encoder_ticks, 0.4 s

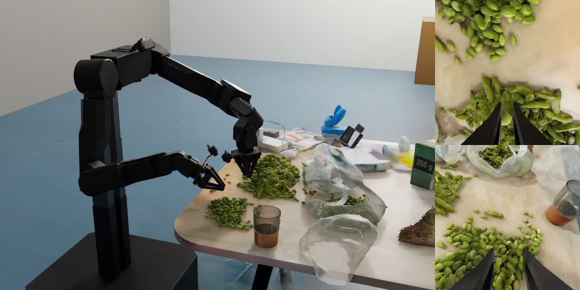R joints -5 14 4 -105 -6 12 48, 470 -214 105, 85 13 -50, 27 -94 20, 33. L joints 67 -1 -75 50 24 -72 -52, 512 -34 81, 12 -6 -99, -83 54 -13, 13. Camera 975 -1676 818, -31 89 -34, 94 33 0
1991,2205,2093,854,1977,2179,2590,33,2811,2032,1199,2618,2325,1229,1453,13

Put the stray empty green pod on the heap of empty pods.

1909,2250,2141,894,1946,2262,2663,34,2850,1923,1181,2716,2346,1228,1477,11
